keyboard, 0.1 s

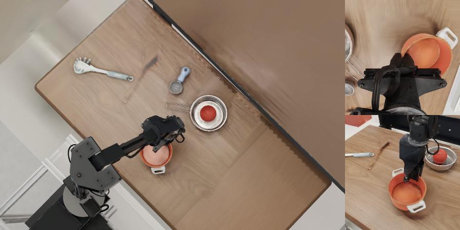R -17 1321 181, -8 100 -5, -68 -9 -73, 4. Camera 1372, 0 98 18, 100 0 0

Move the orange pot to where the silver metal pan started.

> d8 s9 x4
